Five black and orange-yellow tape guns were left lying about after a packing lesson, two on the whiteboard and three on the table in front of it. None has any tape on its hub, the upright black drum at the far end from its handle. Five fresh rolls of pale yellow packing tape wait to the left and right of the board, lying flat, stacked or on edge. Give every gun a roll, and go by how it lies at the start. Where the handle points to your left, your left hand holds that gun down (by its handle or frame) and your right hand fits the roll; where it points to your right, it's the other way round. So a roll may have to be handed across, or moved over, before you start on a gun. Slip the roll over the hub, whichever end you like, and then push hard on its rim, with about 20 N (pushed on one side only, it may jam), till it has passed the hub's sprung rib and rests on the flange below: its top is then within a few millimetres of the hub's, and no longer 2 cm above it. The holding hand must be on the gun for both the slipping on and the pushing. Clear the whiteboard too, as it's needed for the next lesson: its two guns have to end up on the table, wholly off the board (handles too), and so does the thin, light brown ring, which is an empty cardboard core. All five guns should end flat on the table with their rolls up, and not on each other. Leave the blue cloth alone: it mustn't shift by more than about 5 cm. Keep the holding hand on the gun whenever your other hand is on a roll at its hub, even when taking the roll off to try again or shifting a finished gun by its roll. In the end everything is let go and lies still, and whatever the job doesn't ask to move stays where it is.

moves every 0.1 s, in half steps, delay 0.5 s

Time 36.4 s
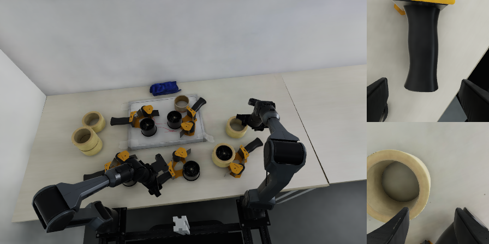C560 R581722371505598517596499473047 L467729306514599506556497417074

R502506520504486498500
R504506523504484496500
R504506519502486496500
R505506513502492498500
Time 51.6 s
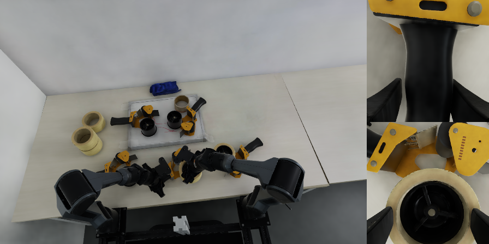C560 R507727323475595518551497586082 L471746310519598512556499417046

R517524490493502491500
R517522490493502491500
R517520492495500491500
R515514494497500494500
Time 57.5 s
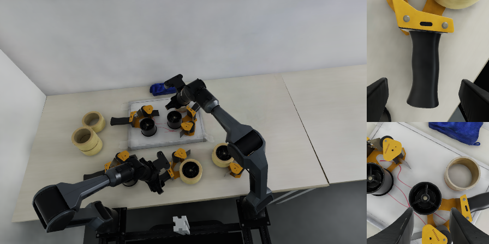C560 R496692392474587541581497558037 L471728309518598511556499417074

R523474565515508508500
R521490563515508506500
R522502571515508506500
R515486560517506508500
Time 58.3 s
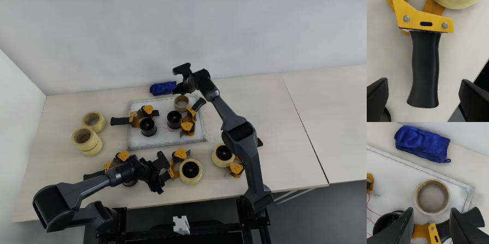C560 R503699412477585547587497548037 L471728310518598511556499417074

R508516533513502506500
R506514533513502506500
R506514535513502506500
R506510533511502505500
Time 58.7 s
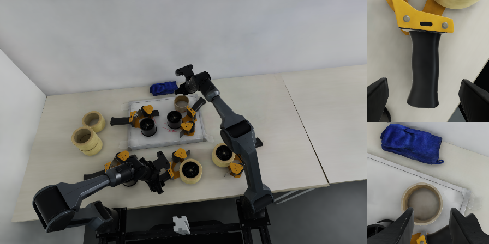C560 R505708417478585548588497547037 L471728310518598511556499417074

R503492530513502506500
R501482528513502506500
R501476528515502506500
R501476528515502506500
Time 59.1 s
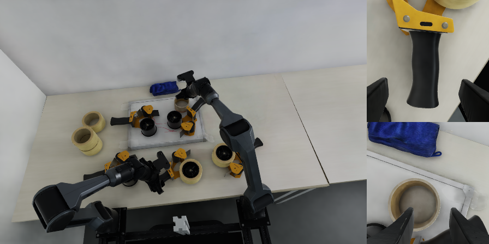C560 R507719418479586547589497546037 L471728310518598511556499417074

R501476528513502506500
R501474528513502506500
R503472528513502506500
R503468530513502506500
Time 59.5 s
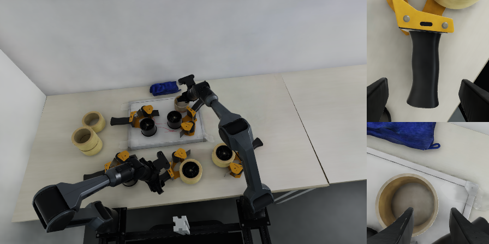C560 R507725419480586546589497545037 L471728310518598511556499417074

R501470530513502506500
R501464528513502506500
R499456528515502506500
R499450528515502506500
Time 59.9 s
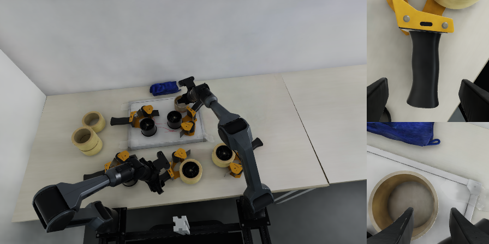C560 R508729419480587546589497545037 L471728310518598511556499417074

R497450528515500506500
R499450528515500506500
R499450528515500506500
R497452524513500506500
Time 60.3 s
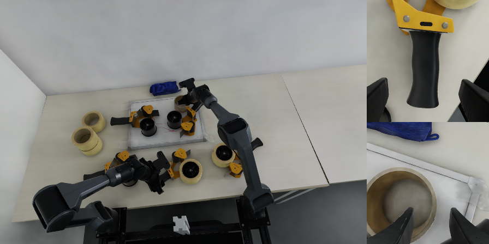C560 R508732419481587545589497545037 L471728310518598511556499417074

R498460518511500505500
R497472510508500503500
R498486504
hold
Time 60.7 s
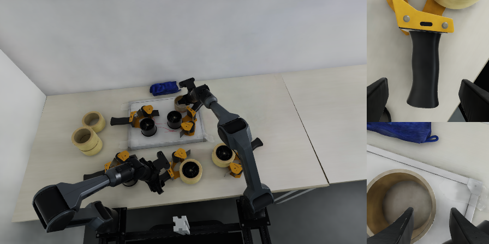C560 R508731420480586547590497544037 L471728310518598511556499417074

hold
hold
R496524500
R492548499
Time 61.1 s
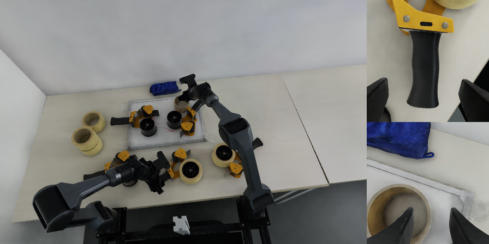C560 R508725423478583551590496544037 L471728310518598511556499417074

R492568497
R495586493
R497570492
R499546492
R497526492
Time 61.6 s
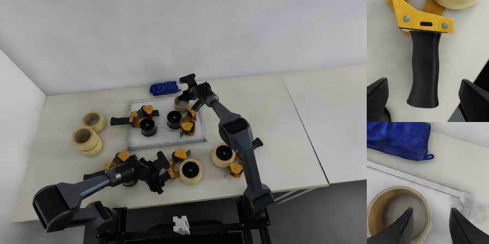C560 R508726424478582553590496544037 L471728310518598511556499417074

R497518492
R497518492496498498463
R497518492496498498463
R497516492496498498478
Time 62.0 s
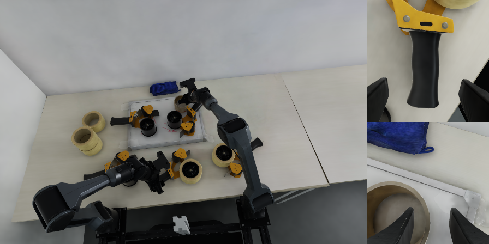C560 R508735424478582552590496543037 L471728310518598511556499417074

R499514492496500500495
R499514492496500500494
R499514494496500500495
R499498494
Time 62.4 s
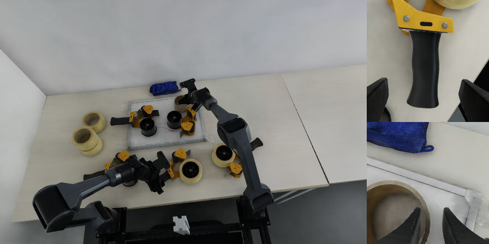C560 R508735424478582553590496544006 L471728310518598511556499417074

R499482494
R499456494
R501430494
R500414500
R499400508506500503495
R499418512508500503494
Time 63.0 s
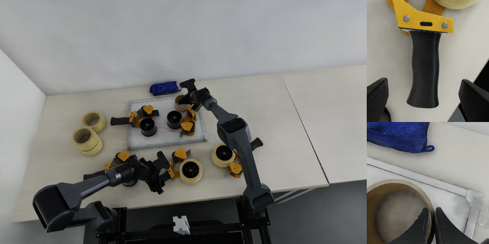C560 R508735424478582552590496544006 L471728310518598511556499417074

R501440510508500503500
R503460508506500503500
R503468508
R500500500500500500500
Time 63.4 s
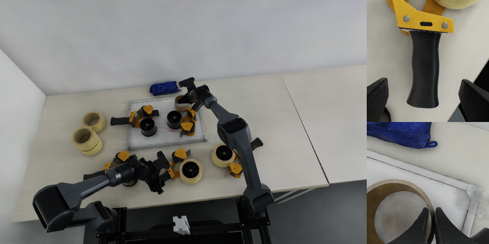C560 R507729422479585548589496545000 L471728310518598511556499417074

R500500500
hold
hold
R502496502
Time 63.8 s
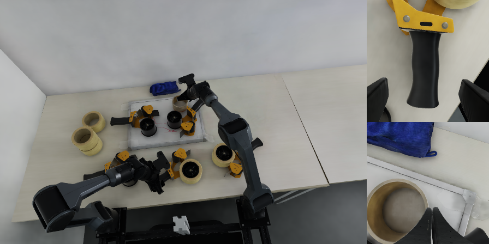C560 R507726422479585549589496545000 L471728310518598511556499417074

R502496502
R502496502
R502496502
R500496502
R500496502
R496486504502500500536
R493476505504500502536
R491482509504500502525
R491490509504500502507
R491500509
R489510507504500502500
R491508507
R493504505
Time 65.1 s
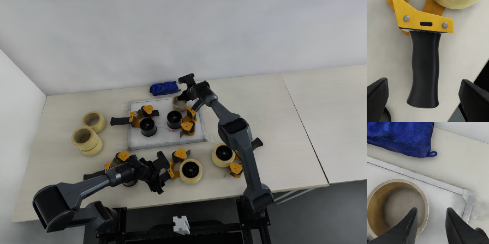C560 R507724422479584550589496545035 L471728310518598511556499417074

R498504502
R500506502
R500506500
R500506500
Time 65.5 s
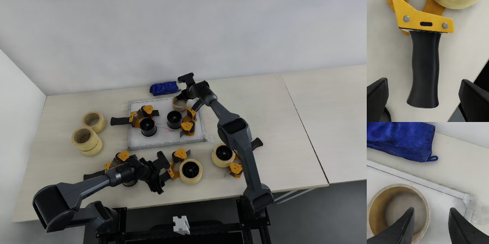C560 R506724423478583551589496545035 L471728310518598511556499417074

hold
hold
R496520500
R494534499
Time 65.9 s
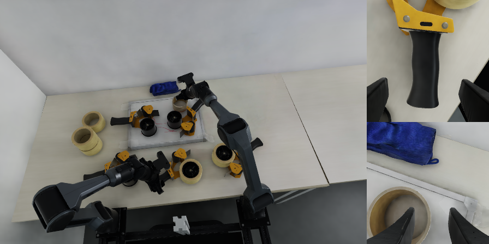C560 R506724424477583552589496545035 L471728310518598511556499417074

R492542499498498500500
R494530497
R498524500
R498518500
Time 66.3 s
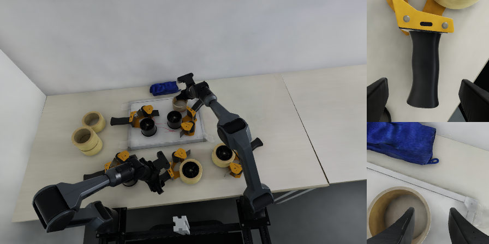C560 R505725424477582552589496545035 L471728310518598511556499417074

R498518500
R500518500
R500518500
R498518500
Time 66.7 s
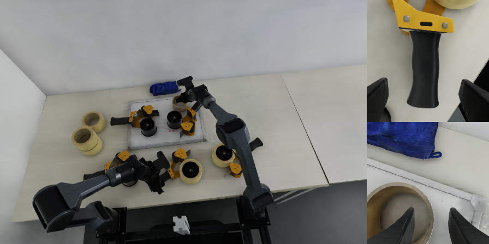C560 R505731423478583551589497545035 L471728310518598511556499417074

R498514500
R498510500
R500506500
hold
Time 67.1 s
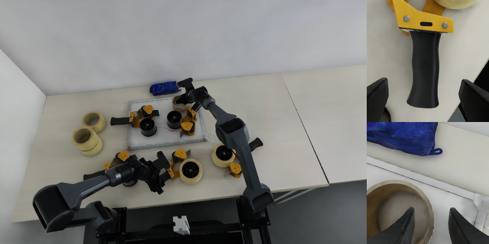C560 R505734423477583551589497545035 L471728310518598511556499417074

hold
R500500498500500498465
R500502498500500498465
R500500498500500500479
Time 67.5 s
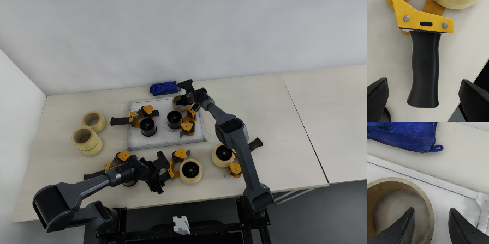C560 R505736424477583551589497545035 L471728310518598511556499417074

R500500500500498500493
R502502500500500500493
R500500498500500500494
hold
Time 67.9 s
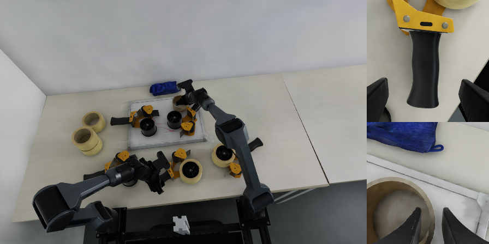C560 R504736423477583551589497545007 L471728310518598511556499417074

hold
hold
hold
R500486500
R500470498
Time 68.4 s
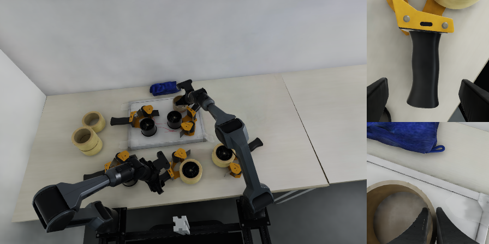C560 R504736423477583551589497546007 L471728310518598511556499417074

R500444498
R500420502
R497406506
R497404508
R497432506
R500458504
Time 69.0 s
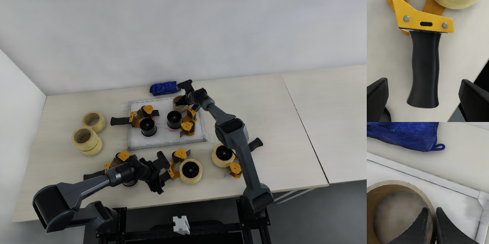C560 R505736422478584549589497546007 L471728310518598511556499417074

R502476504
R501480506
R499480506
R499478506
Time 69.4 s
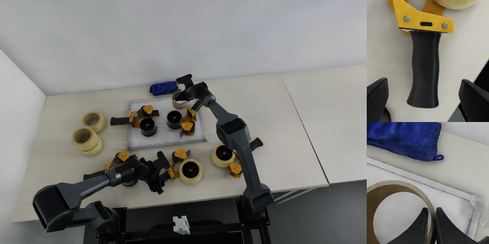C560 R504724423477584550589497546007 L471728310518598511556499417074

R501482506
R502486504
R502490502
R502494502
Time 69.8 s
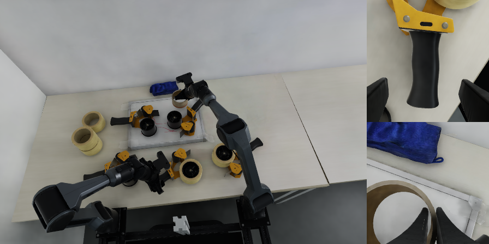C560 R504723423477584550589497546007 L471728310518598511556499417074

hold
hold
hold
hold
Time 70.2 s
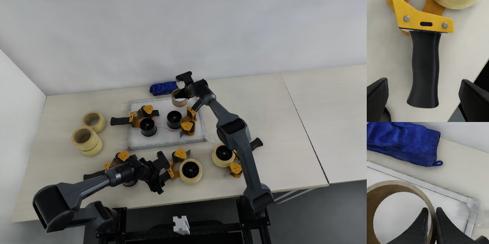C560 R504721423477583551589497546007 L471728310518598511556499417074

R518480504500504500494
R535460508500506500494
R559452515500510500494
R576452521502514500494
R580462521500514500494
R582478519500516500494
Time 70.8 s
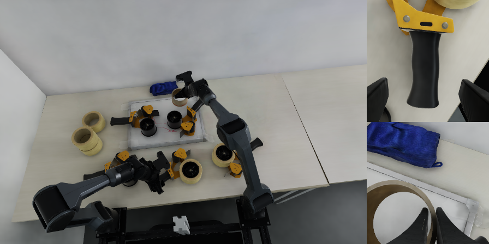C560 R504721423477583551589497546007 L471728310518598511556499417074

R584492520498516498494
R586500520498516500494
R589508518498516500494
R591510516498516500494
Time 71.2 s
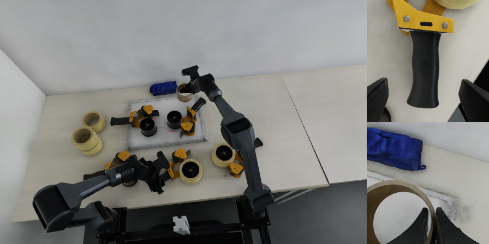C560 R514712426480583553592497540007 L471728310518598511556499417074

R587510518498516500494
R584508520500516500494
R584508522500518500494
R586510522500518500494
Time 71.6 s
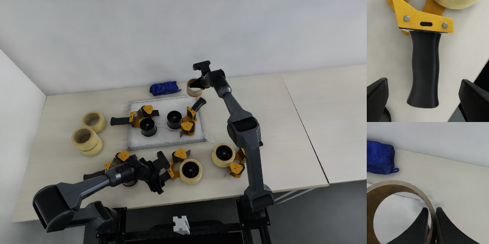C560 R528710430486583555595496531007 L471728310518598511556499417074

R580530521500516500494
R574552520498514500494
R566568520498512500494
R553586514498510500494
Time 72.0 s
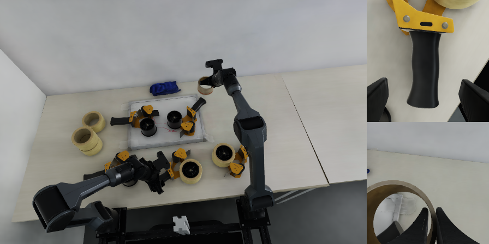C560 R543710433491583555598496521007 L471728310518598511556499417074

R539592508498506500494
R527586507498504500494
R515560506
R508550503
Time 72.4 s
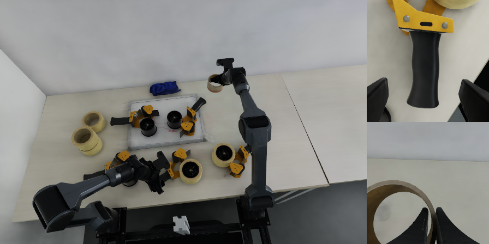C560 R555714436496582556599496513007 L471728310518598511556499417074

R504546502
R502550500
R502550498
R502542498
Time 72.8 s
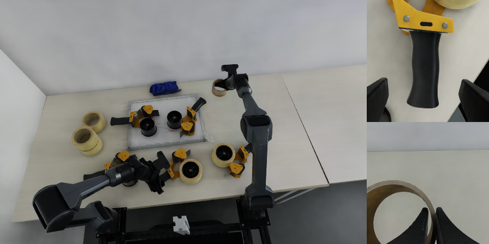C560 R561725437498583556600496509007 L471728310518598511556499417074

R502536500
R502534500
R502536498
R502538498
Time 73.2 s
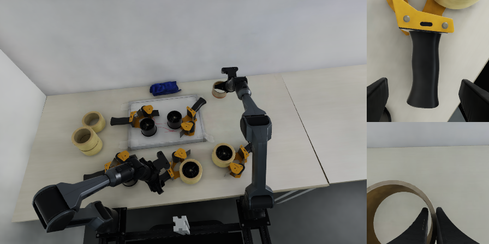C560 R561730437498583556600496509007 L471728310518598511556499417074

R502540496
R502534496
R502526496
R502522498
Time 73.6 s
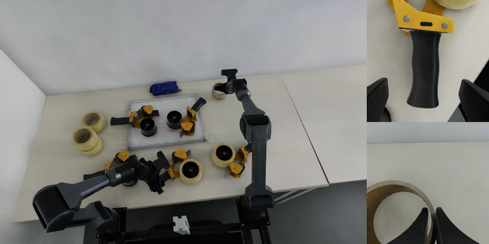C560 R561732437498583556600496509007 L471728310518598511556499417074

R502520498
R500518498
R500518498
R500516498
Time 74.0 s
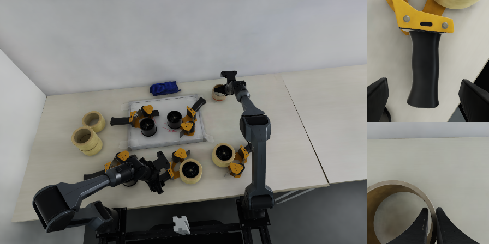C560 R561735437498583556600496509007 L471728310518598511556499417074

R500512498
R500506498
hold
hold
hold
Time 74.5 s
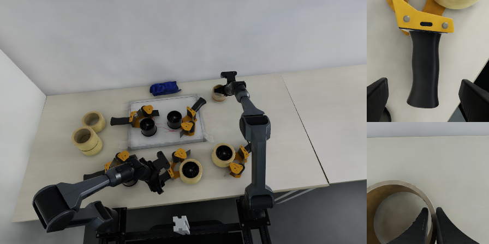C560 R561736437498583556600496509007 L471728310518598511556499417074

hold
R500498502502502500524 L485496510500492500472
R500498500502500500524 L468494521502482498472
R500474500500500500517 L446492534502470496485
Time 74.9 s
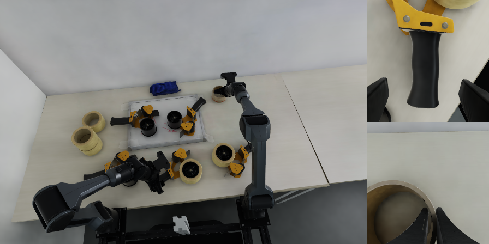C560 R561737437498583555600496509007 L471728310518598511556499417074

R500450500 L431492539502462496500
R500448500 L445496526502470498500
R487434492502496500526 L447496526502472498500
R474426483500492500526 L442496530502468496500
R470434479498490500514 L447498528502470496500
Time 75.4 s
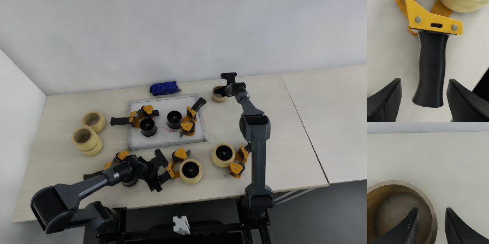C560 R562738437498583556600496509029 L467727313519597514563499422046

R451454466496484500500 L449498526502470496500
R431474454496478500500 L449496526502468496500
R421488449496476500500 L447496528502468496500
R417490446496474500500 L445496528502468496500
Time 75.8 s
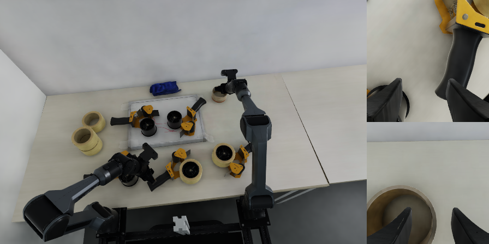C560 R561728436498583556599496510054 L458725319518596520576499435046

R419486451498472500500 L444494530504466496500
R423482453500474500500 L446494530504468496500
R423482453500472498500 L444492534504466496500
R421484451500472498500 L441490538506466497500
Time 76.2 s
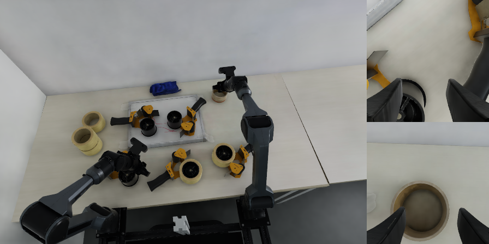C560 R553723430492584554598497519055 L450724325516596525586499449046

R423484453500472500500 L443488540506468497500
R421484451498472500500 L439488543506468499500
R421484449498472500500 L435490545506466499500
R423486449498472498500 L437492543506468499500
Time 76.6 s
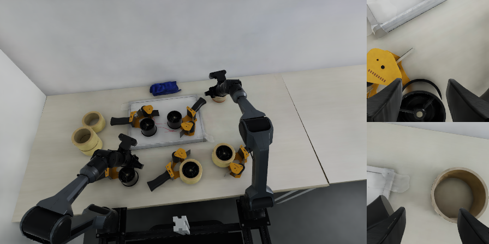C560 R542721422485585551594497533055 L441723330512595530594499465046

R424488445496472498500 L433492545506468499500
R426488443496470498500 L430492547506468499500
R426488443496470500500 L426492548506468499500
R435490450496474500500 L426492550508470499500
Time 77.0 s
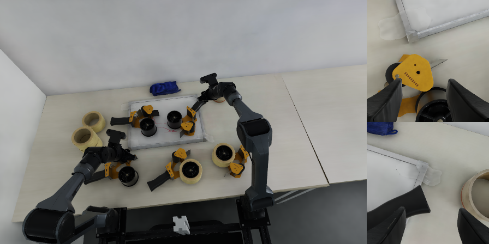C560 R530719416478585548588497547055 L431720337507593536599499483046

R445492456496478500500 L426490550508470499500
R452494458496480498500 L426490550508472499500
R467494468496486498500 L448494534504480500500
R480496480496492500500 L448496534504482500500
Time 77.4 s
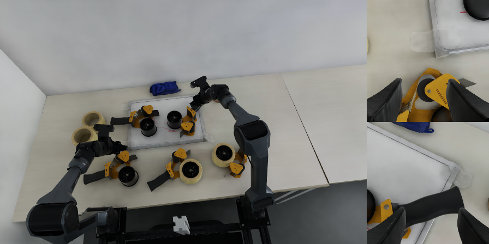C560 R519717408471585544580496560055 L420718345501591541600499501046

R489498487 L446496534504482500500
R493498489 L444496536504482500500
R493496491 L450496533504484498500
R495496491 L465500522502488498500
